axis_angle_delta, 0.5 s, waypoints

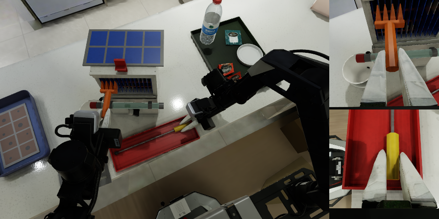R 347 -106 16, 3 78 -62, 100 -5 -1, 16. L 405 109 234, 84 -43 -32, -46 -89 -1, 15. Camera 174 48 717, 34 -16 -93, -42 -91 0

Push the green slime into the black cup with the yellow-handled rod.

right position: 0.2 -0.5 3.3; rotation: -0.56 -0.45 -0.69 0.5; gripper: 0.0
left position: -3.3 -0.8 -3.9; rotation: 0.28 0.23 -0.93 21.0; gripper: 0.0
